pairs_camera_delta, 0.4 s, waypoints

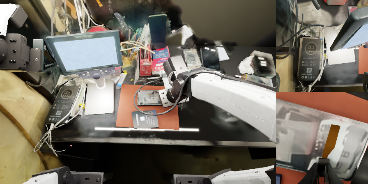R 127 38 578, -6 27 96, 96 -23 13, 11. L -264 -74 334, 2 2 100, 100 2 -2, 98. Camera 556, 0 -49 -87

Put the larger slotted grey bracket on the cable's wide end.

R: position x=+0 y=-5 z=-7 rotation rx=+1.6 ry=-0.3 rz=+0.2 grip=+29 | L: position x=+0 y=+0 z=+0
